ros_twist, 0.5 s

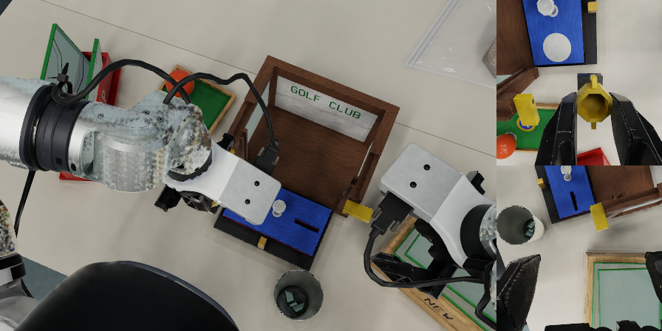R 278 -120 192, 10 41 -91, 97 -22 0, 83. L 233 86 135, 4 -14 -99, -100 0 -4, 24. Camera 99 -34 681, 32 17 -93, 46 -89 0

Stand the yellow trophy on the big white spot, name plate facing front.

right_twist: {linear: {x: 0.000, y: 0.000, z: 0.000}, angular: {x: 0.00, y: 0.00, z: 0.00}}
right_gripper: {position: 0.083}
left_twist: {linear: {x: 0.074, y: -0.030, z: -0.067}, angular: {x: -0.19, y: 0.07, z: 0.10}}
left_gripper: {position: 0.013}
